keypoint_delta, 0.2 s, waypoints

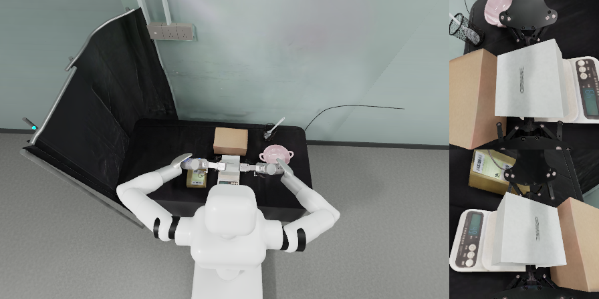R 110 1277 598, -67 64 38, 6 -47 88, 0. L -16 1277 610, 63 70 34, -5 47 -88, 0. Camera 1377, 1 87 49, 100 -1 0

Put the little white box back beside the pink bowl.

R532502485502500505503500505 L537502490503498496504498496
